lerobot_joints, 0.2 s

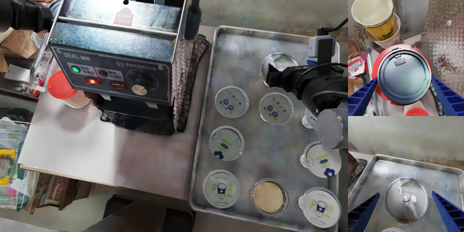R joints -19 -74 19 -93 -76 31 -93, 517 -398 143, 76 21 -62, 26 -97 0, 102. L joints 68 140 69 -110 75 35 41, 508 199 229, 59 -22 -78, -36 -93 -1, 103. Camera 186 -174 710, 24 9 -97, 18 -98 -5
{"right_j1.pos": -18.6, "right_j2.pos": -74.0, "right_j3.pos": 18.6, "right_j4.pos": -93.0, "right_j5.pos": -75.6, "right_j6.pos": 31.0, "right_j7.pos": -92.8, "right_grip.pos": 99, "left_j1.pos": 68.0, "left_j2.pos": 139.8, "left_j3.pos": 69.1, "left_j4.pos": -110.5, "left_j5.pos": 74.9, "left_j6.pos": 34.5, "left_j7.pos": 41.0, "left_grip.pos": 99}

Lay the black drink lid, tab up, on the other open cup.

{"right_j1.pos": -18.6, "right_j2.pos": -74.0, "right_j3.pos": 18.6, "right_j4.pos": -93.0, "right_j5.pos": -75.6, "right_j6.pos": 31.0, "right_j7.pos": -92.8, "right_grip.pos": 100, "left_j1.pos": 68.1, "left_j2.pos": 139.7, "left_j3.pos": 69.1, "left_j4.pos": -110.2, "left_j5.pos": 75.7, "left_j6.pos": 34.2, "left_j7.pos": 41.6, "left_grip.pos": 93}
